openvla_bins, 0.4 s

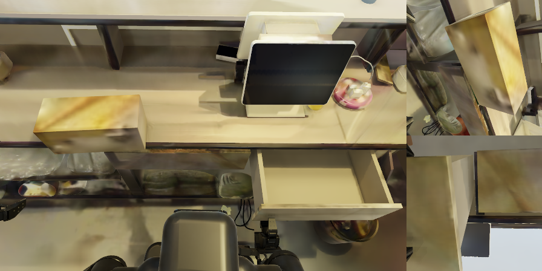R 273 333 1123, -1 -99 12, 4 -12 -99, 97. L -553 162 780, 38 -30 87, 88 42 -24, 105. Camera 958, 2 -51 -86

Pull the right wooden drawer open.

129 164 107 128 128 128 230 128 128 128 128 128 128 255
